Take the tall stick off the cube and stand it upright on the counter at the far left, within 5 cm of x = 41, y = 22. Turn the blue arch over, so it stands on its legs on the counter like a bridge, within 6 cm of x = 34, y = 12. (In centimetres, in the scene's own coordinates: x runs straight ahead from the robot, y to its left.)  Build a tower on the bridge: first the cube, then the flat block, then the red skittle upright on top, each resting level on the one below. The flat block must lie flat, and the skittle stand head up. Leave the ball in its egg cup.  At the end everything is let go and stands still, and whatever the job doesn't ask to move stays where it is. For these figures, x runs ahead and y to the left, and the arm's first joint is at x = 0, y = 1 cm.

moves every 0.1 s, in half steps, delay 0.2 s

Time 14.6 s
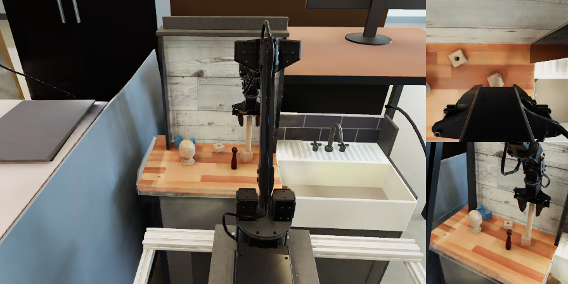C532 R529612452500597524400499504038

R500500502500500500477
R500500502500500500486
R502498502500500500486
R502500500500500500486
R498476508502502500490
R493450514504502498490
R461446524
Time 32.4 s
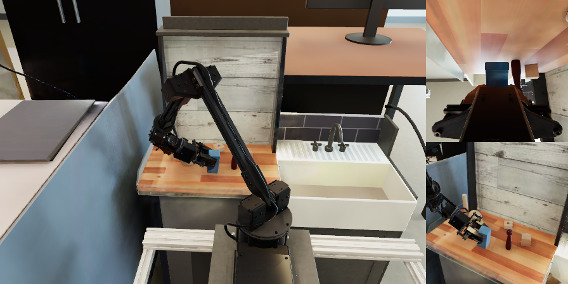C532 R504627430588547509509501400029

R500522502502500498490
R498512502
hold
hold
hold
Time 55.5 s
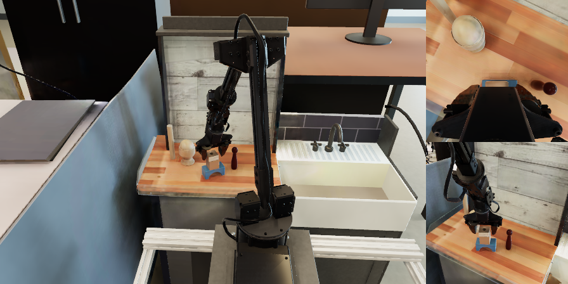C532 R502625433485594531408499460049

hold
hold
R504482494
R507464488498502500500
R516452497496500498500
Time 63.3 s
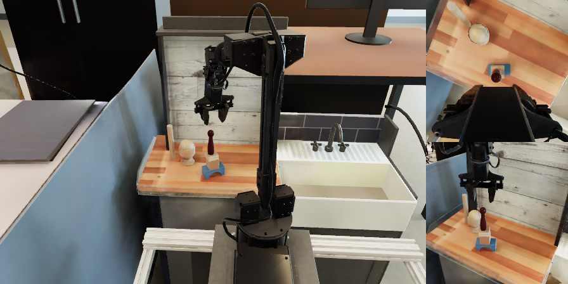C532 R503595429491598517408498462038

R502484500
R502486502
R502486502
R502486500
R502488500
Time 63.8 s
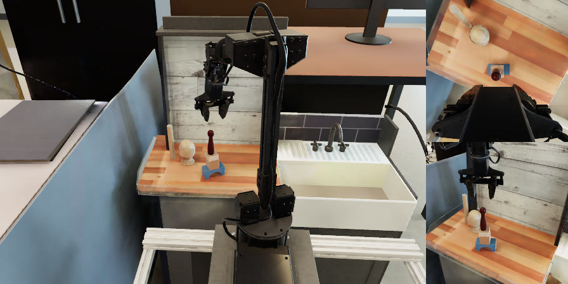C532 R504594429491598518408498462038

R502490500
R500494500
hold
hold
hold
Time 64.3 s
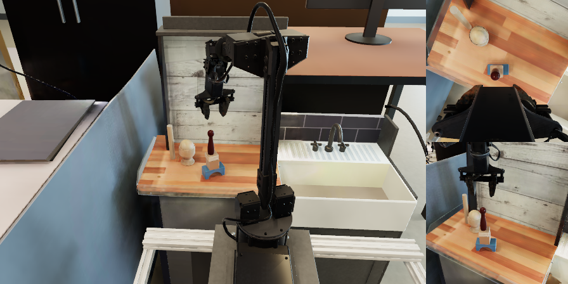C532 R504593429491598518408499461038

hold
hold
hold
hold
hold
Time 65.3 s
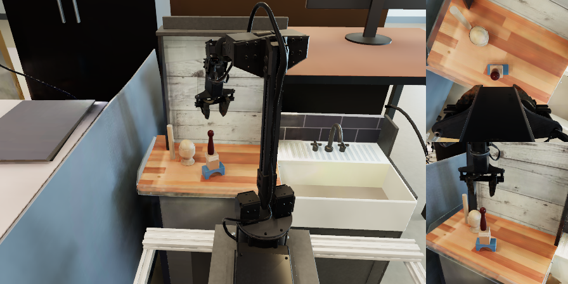C532 R504593429491598518408499461038

done
